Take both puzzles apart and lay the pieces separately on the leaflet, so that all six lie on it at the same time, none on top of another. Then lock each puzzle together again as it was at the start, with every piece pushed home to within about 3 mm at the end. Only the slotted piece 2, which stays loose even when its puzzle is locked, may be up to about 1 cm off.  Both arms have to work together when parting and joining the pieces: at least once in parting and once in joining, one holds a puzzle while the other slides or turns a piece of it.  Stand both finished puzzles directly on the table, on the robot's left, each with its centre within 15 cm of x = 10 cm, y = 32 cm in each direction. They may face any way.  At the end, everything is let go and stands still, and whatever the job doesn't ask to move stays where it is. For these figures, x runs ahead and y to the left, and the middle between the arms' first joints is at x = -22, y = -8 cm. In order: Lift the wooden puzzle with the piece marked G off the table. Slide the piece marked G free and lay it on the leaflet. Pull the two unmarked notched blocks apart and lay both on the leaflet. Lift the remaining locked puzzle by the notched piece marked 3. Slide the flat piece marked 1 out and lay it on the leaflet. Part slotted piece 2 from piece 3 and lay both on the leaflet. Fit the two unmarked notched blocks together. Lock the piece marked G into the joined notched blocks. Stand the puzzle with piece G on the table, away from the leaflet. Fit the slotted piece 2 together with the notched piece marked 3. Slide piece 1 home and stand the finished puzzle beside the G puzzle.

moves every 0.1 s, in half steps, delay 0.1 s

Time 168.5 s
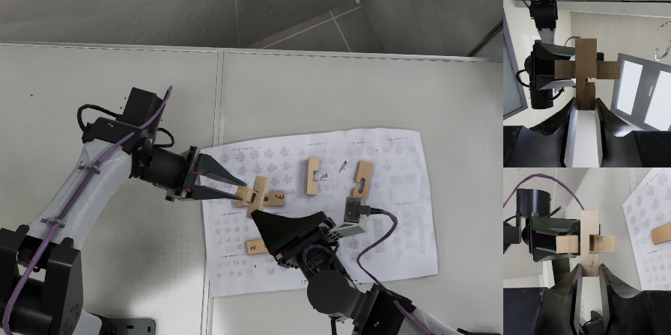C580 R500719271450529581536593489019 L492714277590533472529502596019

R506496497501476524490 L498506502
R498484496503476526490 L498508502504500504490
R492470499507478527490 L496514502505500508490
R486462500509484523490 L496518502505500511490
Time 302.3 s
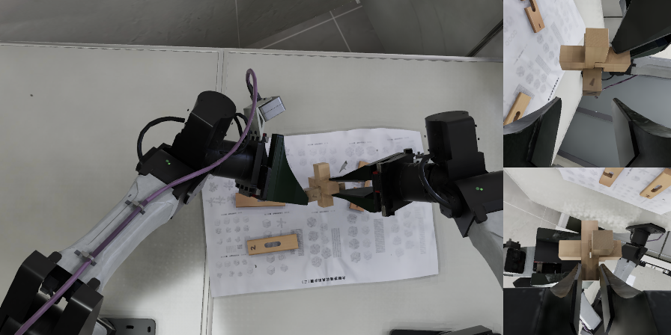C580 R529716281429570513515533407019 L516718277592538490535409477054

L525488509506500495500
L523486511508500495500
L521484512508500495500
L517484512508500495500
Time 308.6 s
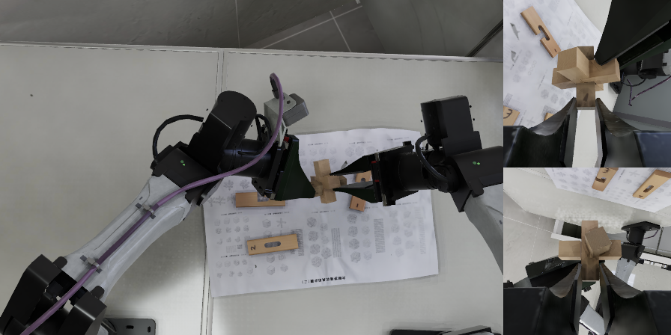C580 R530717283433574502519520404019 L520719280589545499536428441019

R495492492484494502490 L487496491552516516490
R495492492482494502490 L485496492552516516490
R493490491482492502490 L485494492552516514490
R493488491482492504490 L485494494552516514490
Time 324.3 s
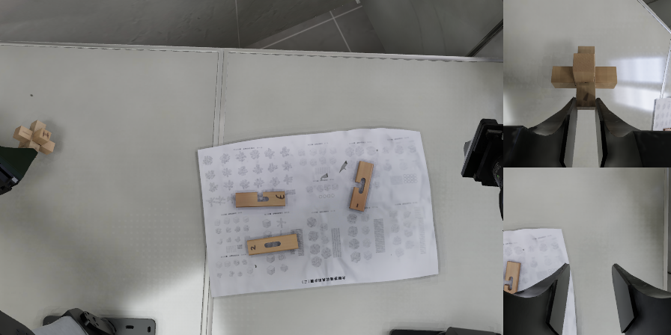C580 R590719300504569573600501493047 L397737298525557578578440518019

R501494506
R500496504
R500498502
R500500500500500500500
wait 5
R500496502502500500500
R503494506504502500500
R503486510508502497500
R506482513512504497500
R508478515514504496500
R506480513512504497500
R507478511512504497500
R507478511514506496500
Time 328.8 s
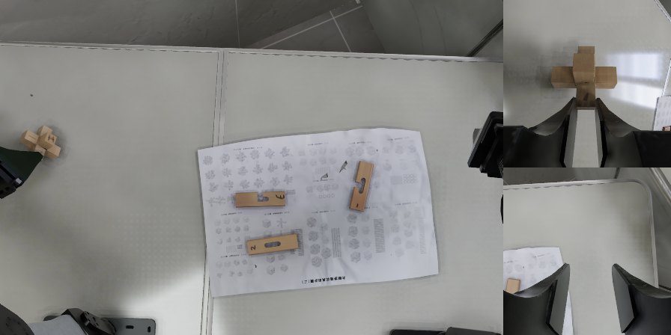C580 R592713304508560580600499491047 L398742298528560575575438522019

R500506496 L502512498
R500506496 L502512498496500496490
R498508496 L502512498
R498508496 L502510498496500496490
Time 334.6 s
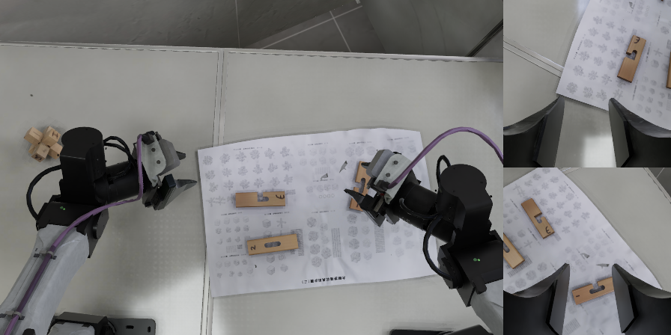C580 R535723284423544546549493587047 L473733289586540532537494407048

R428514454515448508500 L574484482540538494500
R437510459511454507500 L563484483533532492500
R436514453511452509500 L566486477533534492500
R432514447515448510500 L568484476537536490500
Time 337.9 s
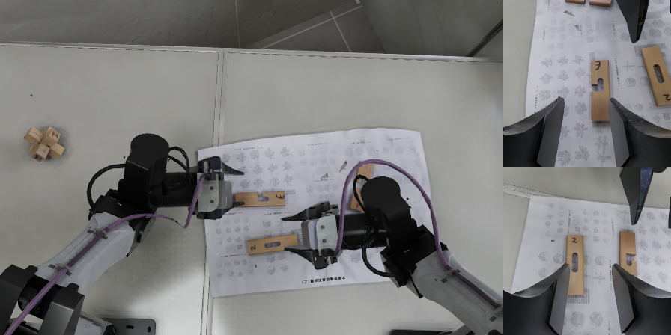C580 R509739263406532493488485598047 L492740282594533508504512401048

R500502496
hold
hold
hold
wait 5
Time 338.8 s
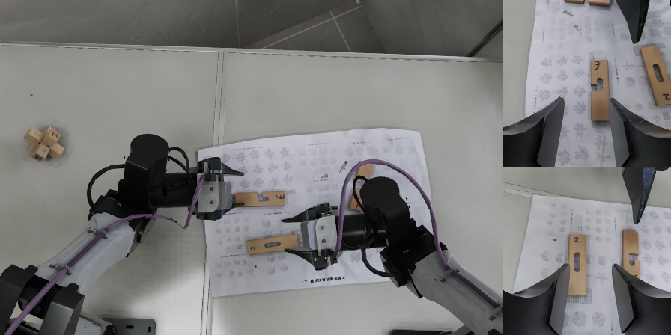C580 R509739262406533492487487598047 L492740282594533508504512401048

hold
hold
R498498504
R498498504
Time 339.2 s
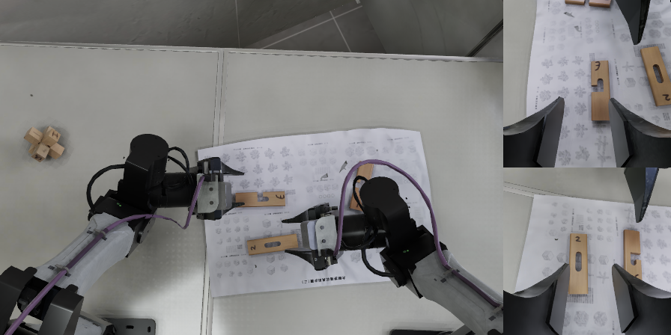C580 R509739262406533492487487598047 L492739282594532508504512401048

R498498504
R498496504
R498496504
R498498504 L498504498
R498502502 L500508498498500500500
R500512500498500498500 L499516494494500503500
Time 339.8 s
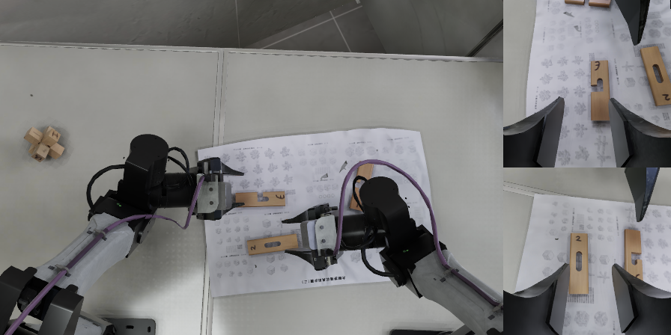C580 R509740262406533491487488598047 L492740282594533508504512401048

R500520498494498497500 L499524494492500503500
R502528496491498495500 L497534492489498505500
R502530496491498495500 L497544488485498506500
R500520498496498496500 L499542490485498506500
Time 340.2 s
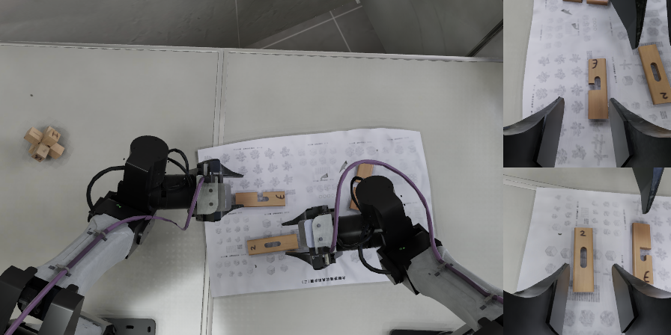C580 R510745260407536489486494599047 L492741281594533507504510401048

R498516500496498496500 L499542492485498506500
R498512500496498496500 L499536494487498506500
R498512500 L499536494487498506500
R502514498496498496500 L499536494487498506500
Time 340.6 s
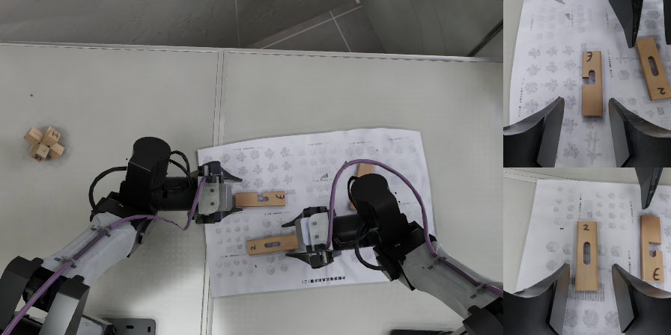C580 R510748260408537487485497599047 L492745280593535506504506400048

R502514496496498496500 L499538494487498506500
R502512498 L499534494489498505500
R500508498496500498500 L501530494489498505500
R500508500 L502528496491498505500
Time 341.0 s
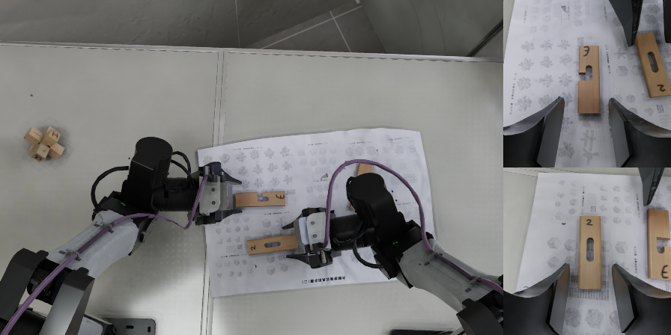C580 R510750259409539486484500599047 L491747279593536505504503400048

R500504500 L502528496491498505500
L500526496491498505500
L500522498492498503500
L500522498492498503500
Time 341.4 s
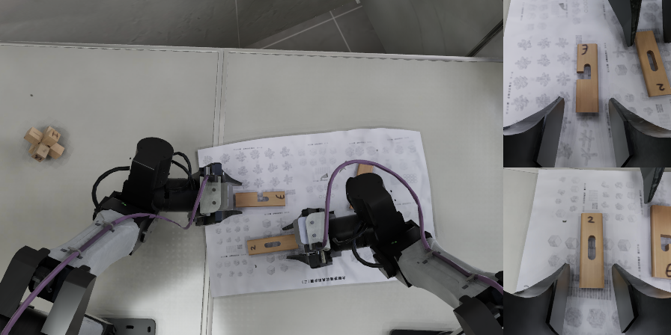C580 R510751259409539485484501599047 L491748279593537504504503400048

L500522498492498503500
L500522498492498503500
L500520498492498503500
L500520498492498503500
L500520498492498503500
L500520498492498503500
L500520498492498503500
L500518498492498503500
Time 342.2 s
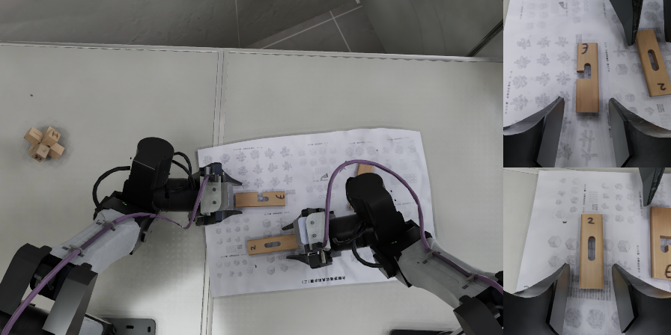C580 R510751259409539485484500599047 L491749279593537504504501400048

L500510498
hold
hold
hold
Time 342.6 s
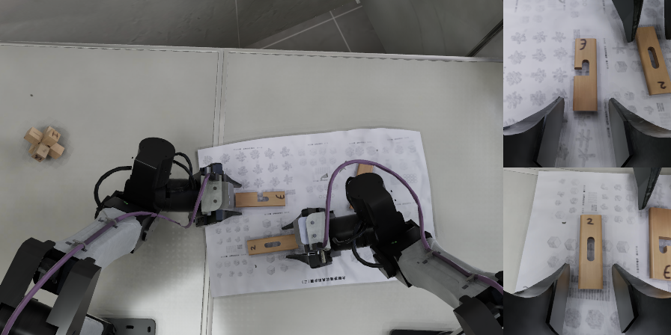C580 R510750259409539485484500599047 L491750278593538503504499400048

hold
R502502500 L502504500
R502502502 L502504500
L500506502
L500506502
L498506502
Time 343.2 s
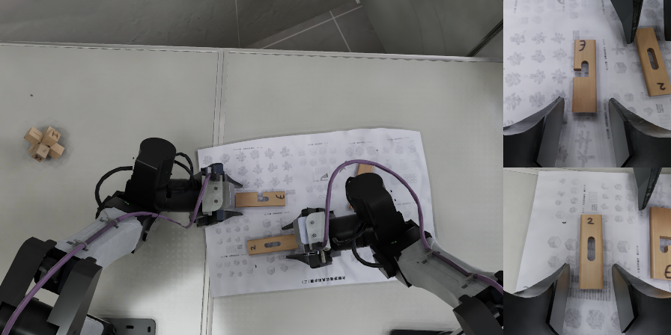C580 R510751259409539485484500599047 L492750278593538503504499400048

hold
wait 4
R500502500 L498504500
R500504498498500498500 L498506500
R500504498 L498504500498500502500
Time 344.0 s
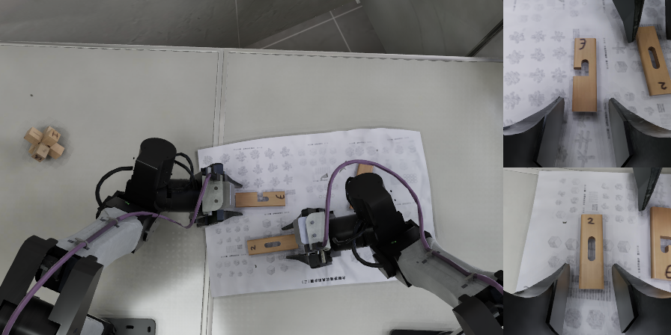C580 R510751259409539485484501599047 L491751278592538503504499400048

R500504500 L500504500
hold
hold
R500500500500502500460 L500500502500500502460
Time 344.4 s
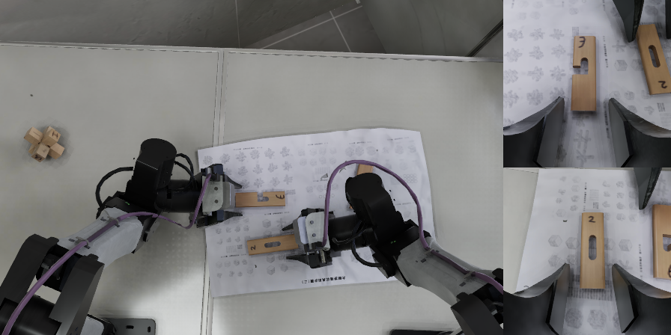C580 R510751259409539485484501599047 L491752278592538503504498400048

R500498500500500500460 L500500502500500502460
R500500502500502500470 L500500502500502500469
R500500502500502500473 L500500500500502500474
R500498500500500500473 L502498500500502500474
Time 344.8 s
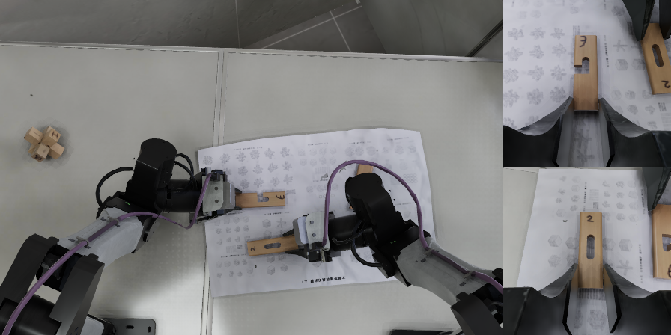C580 R510751259409539485484501599027 L491752278592539504505498400027

R500500502500500500473 L502498500500502500474
R498492502502502502490 L502490502502502500490
R496484504506500503490 L503482506506502497490
R493460509513500509490 L505460509513502494490
R492438515519502512490 L508436513521502492490
R492412523526502517490 L508406521529500489490
R495400525528504519490 L507386525531498489490
R507416529516506516490 L501388530523492491490
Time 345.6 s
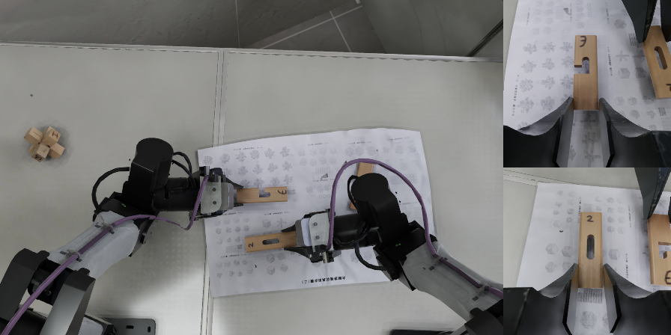C580 R509742261407534489484490598027 L492742280594534508505509401027

R518432536502510514490 L496394535512486497490
R522450538493510509490 L494406539504482500490
R528458537483512506490 L489408544496476500490
R532460539477512507490 L483410544488472503490
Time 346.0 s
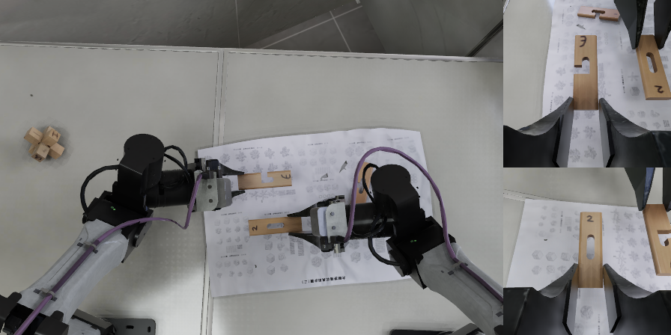C580 R512735268404529494491489599027 L493729285594531515511515402027

R539464542470512505490 L477408549484468504490
R541468544466512506490 L472402551484464504490
R541476542460512504490 L465404550482460504490
R538488534458512505490 L462412542482460502490
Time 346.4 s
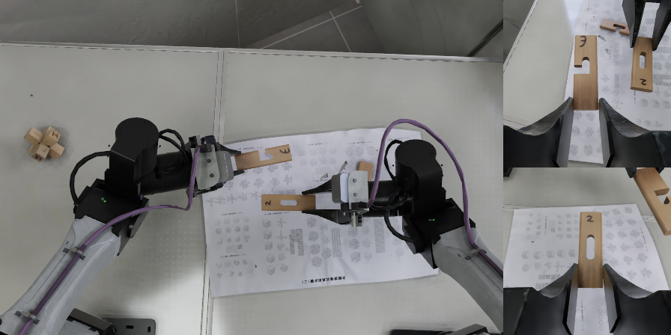C580 R518728278403524500499499600027 L491717292591534526524510403027

R540488538452512505490 L460414541482460502490
R543482546449514508490 L458414539482458500490
R532484533458510505490 L465430528486468500490
R530482531455510507490 L470440519492474499490
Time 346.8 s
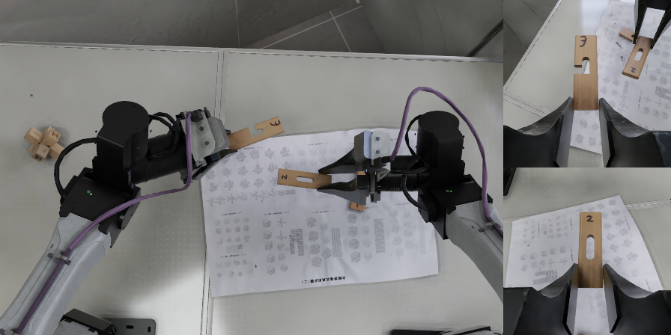C580 R525726288402521504508517598027 L488707298585537537540502408027

R528482533449510508490 L473450511494478501490
R529480547443514510490 L477454511498484500490
R532476555439518511490 L481452510502488498490
R523474548437516513490 L483454508506490497490
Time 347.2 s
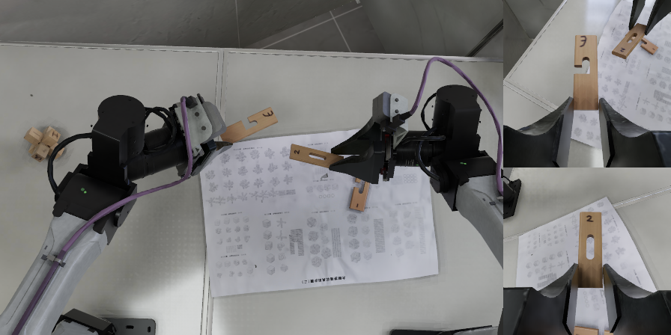C580 R530723297402518507514538591027 L487706299582540540545497411027

R513472547437514515490 L485458506506492497490
R505470548439514517490 L485456506508492497490
R500466552443516516490 L487456506508494497490
R492462555445516516490 L487454506510494497490
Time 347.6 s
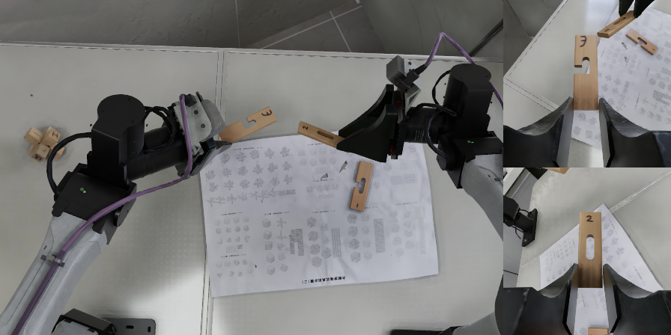C580 R531721304401513510516565574027 L486707299582541541546496411027

R486458558448516518490 L487456506510494497490
R478458557448516518490 L487454506510494497490
R470460556446516518490 L487454508510494497490
R462460557448516518490 L487456508510494497490
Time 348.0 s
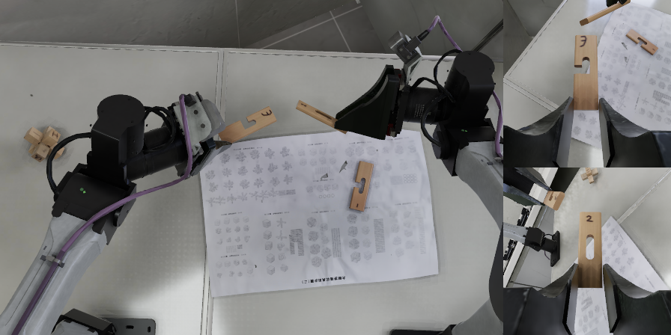C580 R530717312401508513514584553027 L486707299582541541546496411027

R452460556448518518490 L487456506510494497490
R441462553448518518490 L487456508510494497490
R437462553448520518490 L487456508510494497490
R437462553448520518490 L487456506510494497490
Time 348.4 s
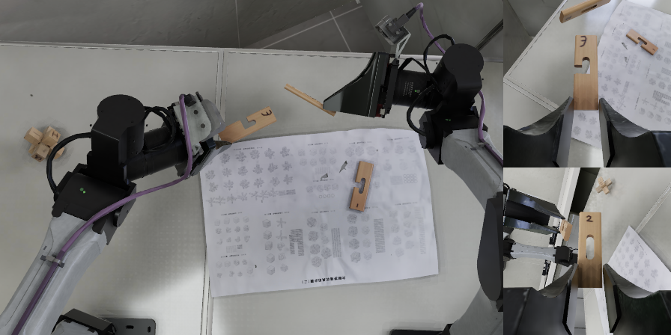C580 R523713317401504514508595529027 L486707299582541541546496411027

R441464551452520517490 L487456506510494497490
R456472541463518514490 L487456506510494497490
R461474532471518513490 L487456506510494497490
R463476526475518511490 L487456506510494497490
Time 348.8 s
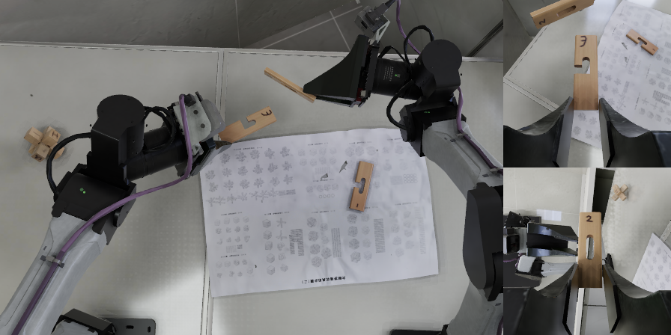C580 R516710321401501517503600508027 L486706299582541541546497411027

R468480524483516510490 L489460507508496497490
R472482517489514507490 L495472507506498499490
R479482512494512505490 L498488504
R481484508496512504490
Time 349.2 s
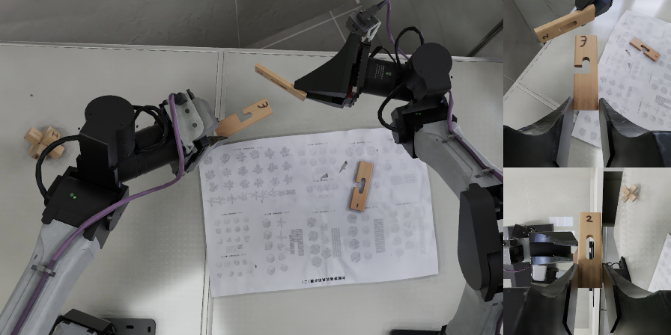C580 R512708321402500519500600500027 L485701300581538544548500412027

R483484508500512504490
R484484502502512502490
R484482498502512502490
R485482496502512502490
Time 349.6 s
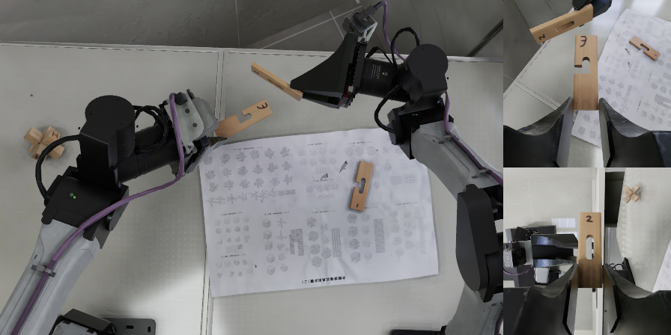C580 R511708321402500519500600498027 L485701300581538544548499412027

R487478495502510502490
R490474497504510502490
R492470499506510503490
R494470499506510503490
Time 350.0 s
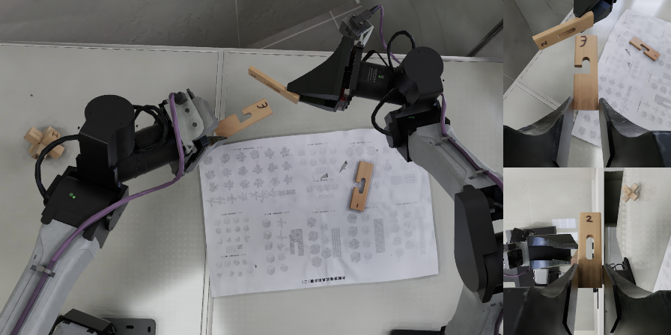C580 R510709320402501519500600497027 L485701300581538544548499412027

R494470499506510503490
R494470501506510503490
R494468501506510503490
R494468501506510503490
R494468501506510503490
R494470501506510503490
R494470501508510503490
R494470501508510503490
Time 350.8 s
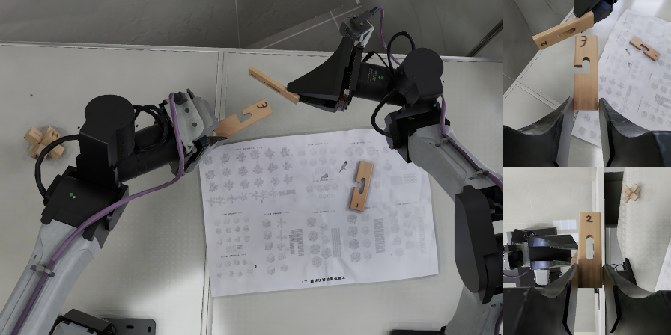C580 R510709320402500520500600496027 L485701300581538544548499412027

R496474500506508501490
R496476500506508501490
R496476500506508501490
R496478500504508502490
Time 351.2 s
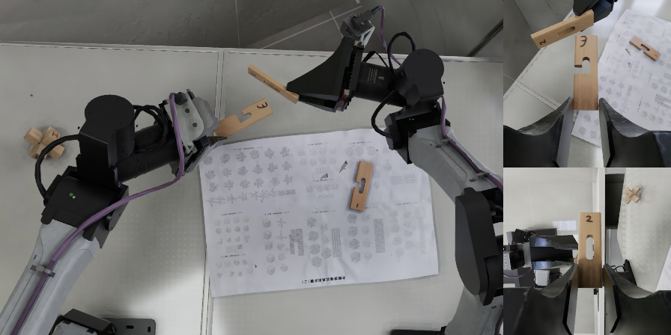C580 R510708320402500521499600497027 L485701300581538544548500412027

R496480500504506502490
R496480500504506502490
R496480500504506502490
R496480500504506502490
R496480500504506502490
R496480500504506502490
R496482498504506502490
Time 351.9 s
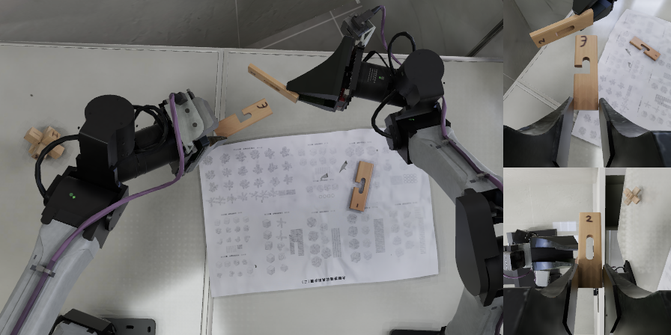C580 R509707320402500522499600498027 L485701300581538544548500412027

R498488500
R498496502
hold
hold
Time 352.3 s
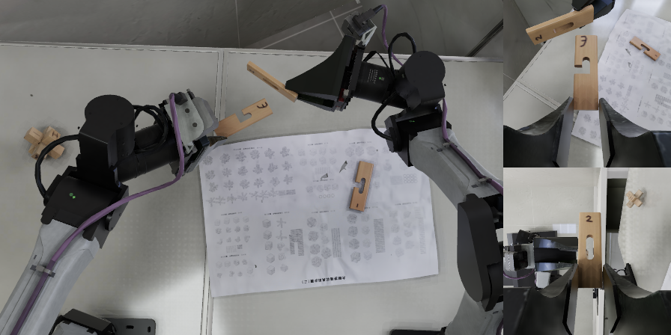C580 R509705320403499523499600499027 L485701300581538544548500412027

hold
hold
R500500500
R498500498 L498500500
R496498496
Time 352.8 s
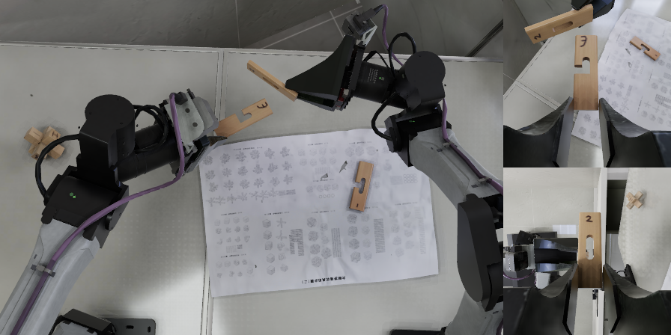C580 R509705320403499524499600499027 L485701300581538544548500412027

R493494495502498500490 L496500502
R491492493 L494500503500498500490
R489488493 L492500503
R489488493 L491500505
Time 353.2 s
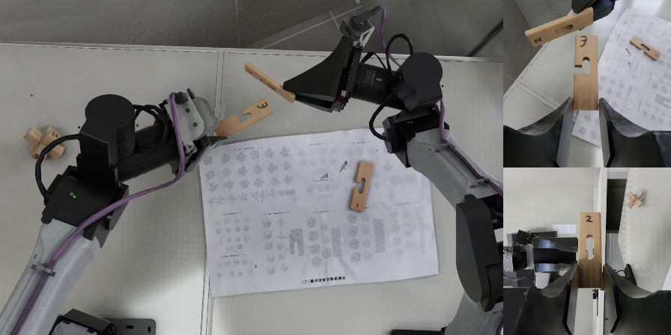C580 R508705319403499523499600500027 L485701300581538544548500412027

R489488493502498502490 L491500505500496498490
R491492495 L491500505
R491494495 L492500503
R491496495 L492502503
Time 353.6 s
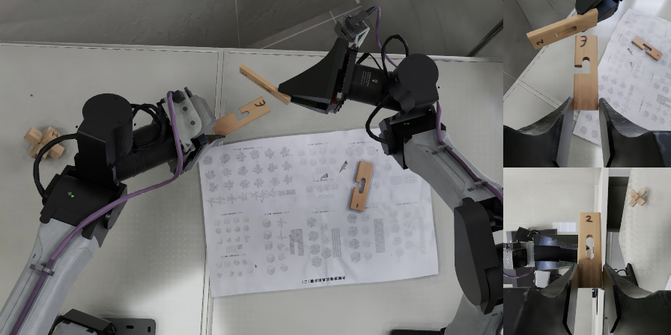C580 R506704318403498522498600500027 L483701301581538545549500413027

R491496495 L492500503
R491496495 L494500503500498498490
R494494497 L494502503
R496494498502498500490 L496500500
